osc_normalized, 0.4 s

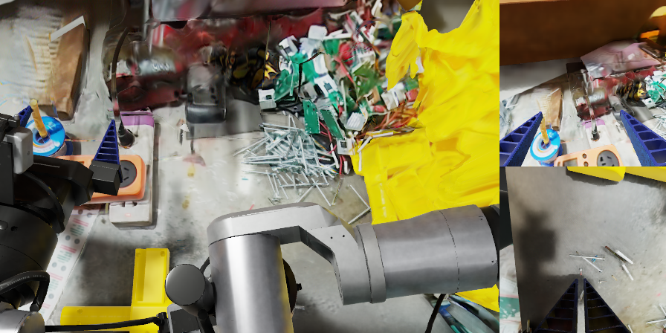R 244 -15 33, 0 1 -100, 97 23 0, 10. L 445 227 192, 96 -13 -26, -14 -99 -2, 103. Camera 148 -2 835, 35 1 -94, 3 -100 0

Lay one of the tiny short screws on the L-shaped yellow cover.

[0.005, -0.001, -0.064, 0.000, 0.000, 0.000, 0.79, 0.000, 0.000, 0.000, 0.000, 0.000, 0.000, -1.00]
